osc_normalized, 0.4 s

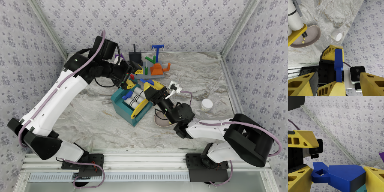R 273 -26 297, 75 58 32, 61 -42 -67, 59. L 280 29 332, 23 -73 -65, 45 -51 73, 49. Camera -112 -3 855, 50 1 -86, 0 -100 -1

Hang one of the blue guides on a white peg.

[0.016, -0.010, -0.005, 0.005, 0.010, 0.008, 0.64, -0.042, 0.126, 0.085, 0.064, -0.037, -0.062, 0.52]
